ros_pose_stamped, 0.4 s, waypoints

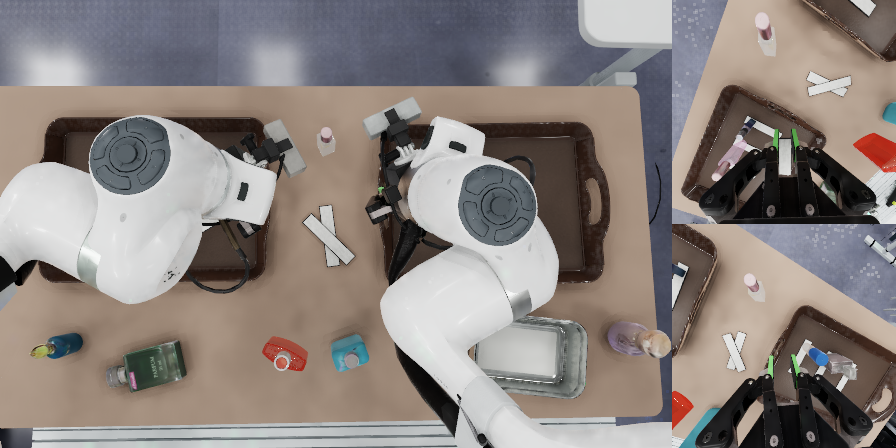R 595 -97 117, 25 14 -96, 48 -88 -1, 31. L 580 134 113, 8 -13 -99, -86 -51 0, 23. Camera 465 13 854, 10 -3 -99, 0 -100 3
right_pose: {position: {x: 0.5949, y: -0.0973, z: 0.1167}, orientation: {x: -0.959, y: -0.242, z: -0.141, w: 0.038}}
right_gripper: {position: 0.0311}
left_pose: {position: {x: 0.5803, y: 0.1338, z: 0.1131}, orientation: {x: 0.867, y: -0.493, z: 0.065, w: 0.036}}
left_gripper: {position: 0.0227}

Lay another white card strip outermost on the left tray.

right_pose: {position: {x: 0.5670, y: 0.0320, z: 0.0499}, orientation: {x: -0.925, y: -0.372, z: -0.075, w: 0.032}}
right_gripper: {position: 0.0313}
left_pose: {position: {x: 0.6201, y: 0.2723, z: 0.1372}, orientation: {x: 0.959, y: -0.272, z: 0.073, w: 0.020}}
left_gripper: {position: 0.0000}
